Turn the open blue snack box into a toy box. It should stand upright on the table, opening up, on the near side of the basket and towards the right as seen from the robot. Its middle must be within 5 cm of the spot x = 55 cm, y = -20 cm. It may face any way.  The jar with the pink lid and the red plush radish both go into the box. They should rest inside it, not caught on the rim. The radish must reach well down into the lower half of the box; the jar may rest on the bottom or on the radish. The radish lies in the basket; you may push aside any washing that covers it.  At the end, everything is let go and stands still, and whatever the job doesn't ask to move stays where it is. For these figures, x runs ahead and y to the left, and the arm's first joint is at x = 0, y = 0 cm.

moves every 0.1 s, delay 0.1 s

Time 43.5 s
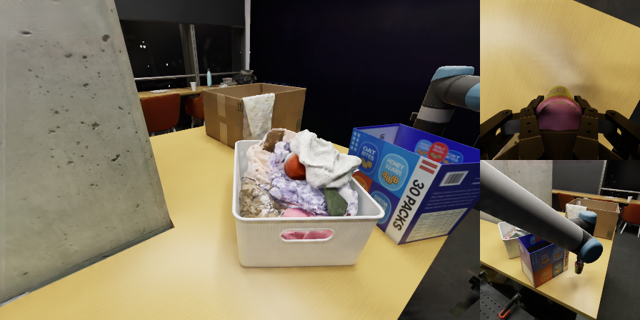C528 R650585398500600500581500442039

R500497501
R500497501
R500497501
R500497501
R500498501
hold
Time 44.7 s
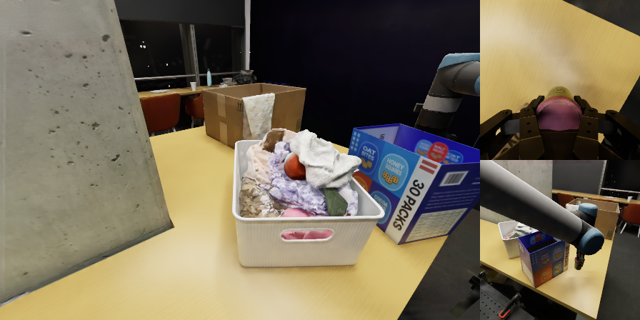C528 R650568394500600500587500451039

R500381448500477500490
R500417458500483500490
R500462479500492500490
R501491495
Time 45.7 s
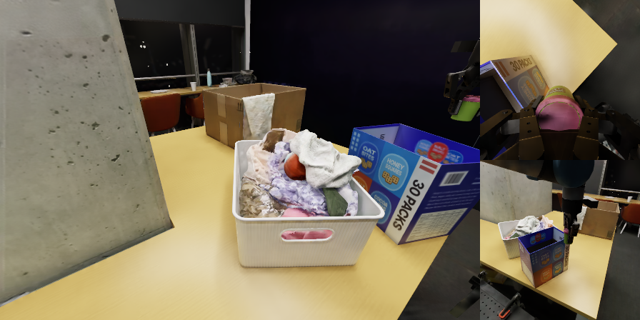C528 R640534372500600499599500483039

R419496423500465500490
R450499445500476500490
R482501478500491500490
R486501483500493500490
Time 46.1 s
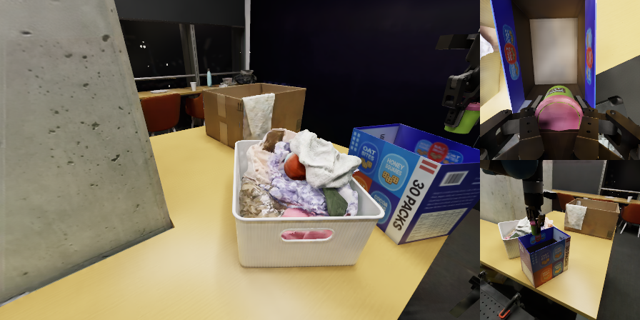C528 R616533347500600500598500522039

hold
hold
R499501499
R499501499
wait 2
R499508502
R498529509
R498556516
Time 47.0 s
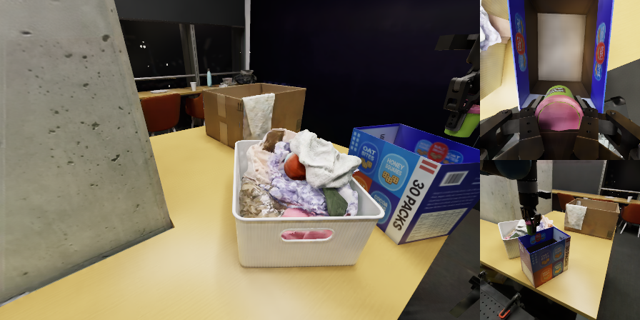C528 R615536348500600500598500522039

R498582518
R499597515
R501604508
R503601499
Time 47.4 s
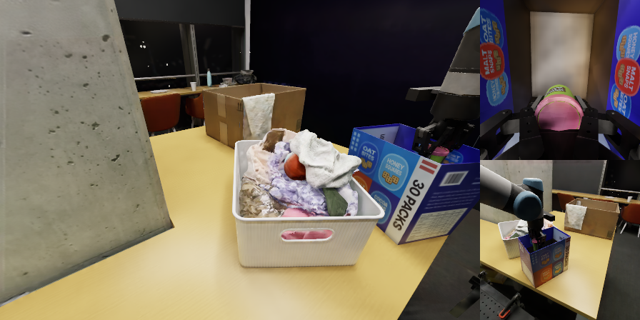C528 R615568354500600500598500522039

R504589492
R504570489500499500490
R503545491
R503521495
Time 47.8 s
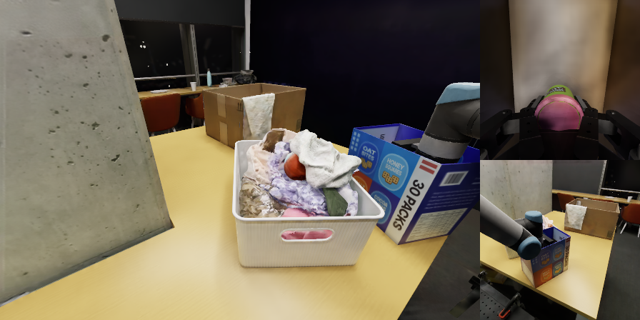C528 R615595351500600501597500523039

R502506499
R502502500
R502502500
R502502500
R502501500
hold
R500501500499500500521
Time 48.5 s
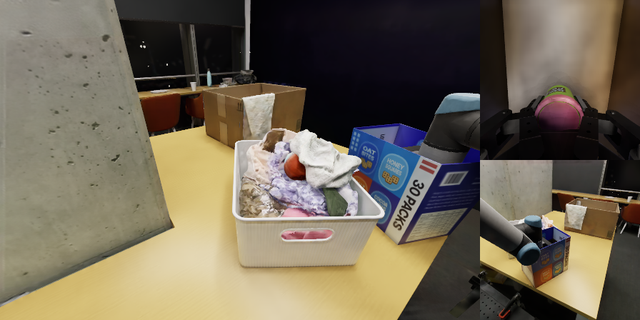C528 R616596351500600500597500523039

R500500500500500500521
R500500500500500500521
R500499500500500500514
hold
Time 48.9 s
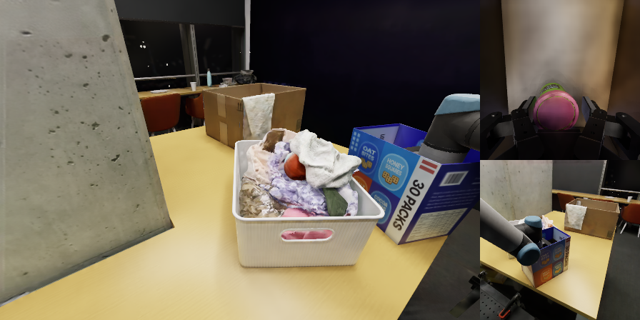C528 R616597351500600500597500523059

hold
hold
hold
R500493502
R499474506
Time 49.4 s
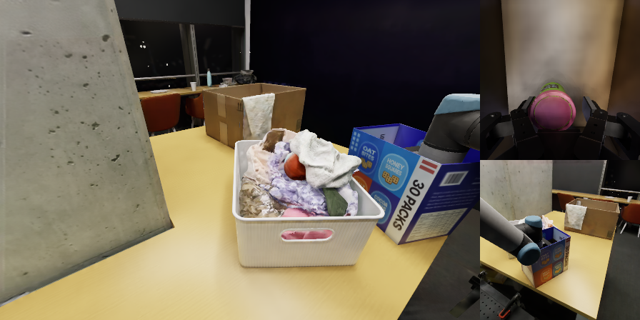C528 R616596351500600499597500523059

R498448510
R497423511
R497407506
R498401499
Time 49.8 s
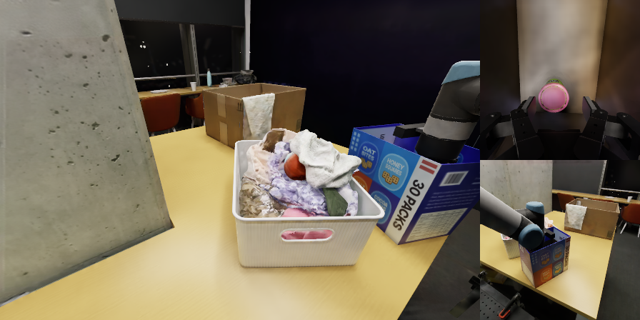C528 R615572354500600499597500523059

R499406491
R499421487
R499447488
R498475494
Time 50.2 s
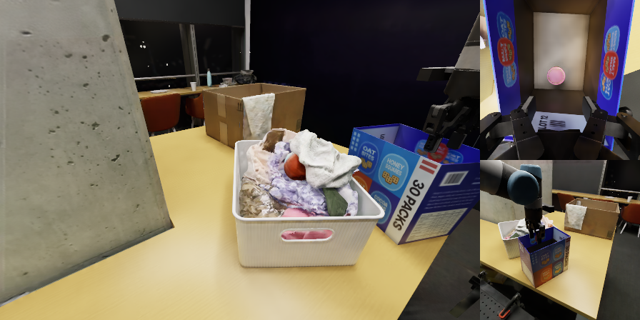C528 R616543350500600499597500523059

R498494498
R498499500
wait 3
R483499505503495502500
R441498517509481506500
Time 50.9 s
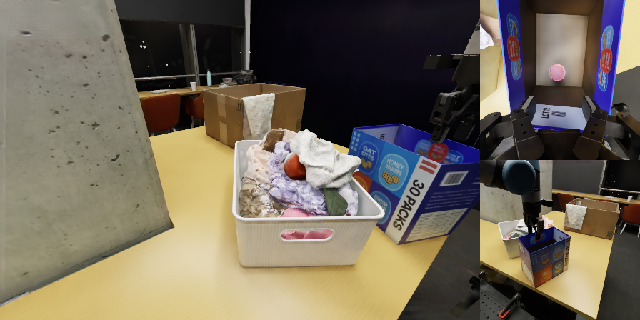C528 R614541350500600500597500524059

R389496526516465510500
R352493521521454513500
R399495509514469509500
R410495498512473508500
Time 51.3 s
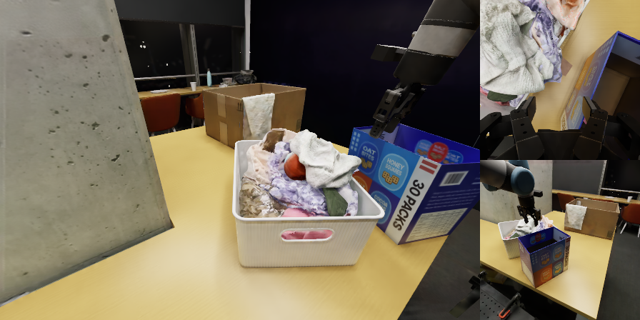C528 R571539357481597518575503566059

R435497496509481505500
R446498496507484504500
R487501499502496501500
hold
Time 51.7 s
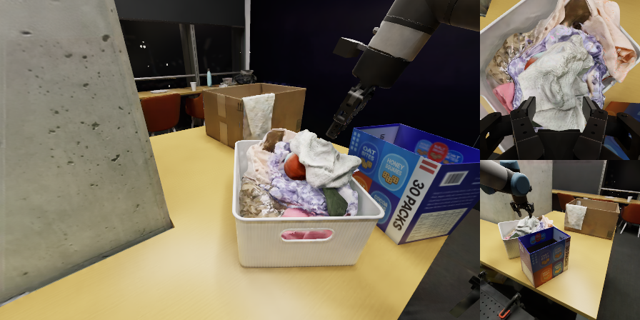C528 R555538356474594521563500577059

hold
hold
hold
R499507501500500500513
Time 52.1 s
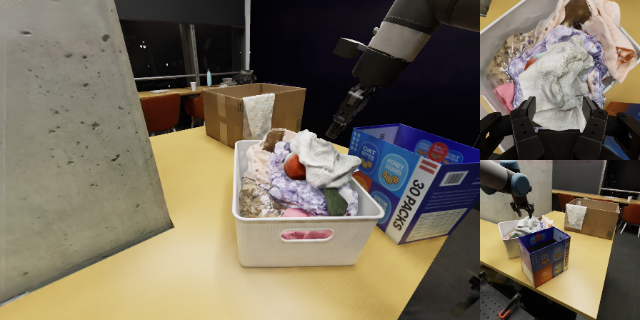C528 R555538356473594522564500577059

R498512503500500500513
R497516503500500500512
R497517503
R496518502
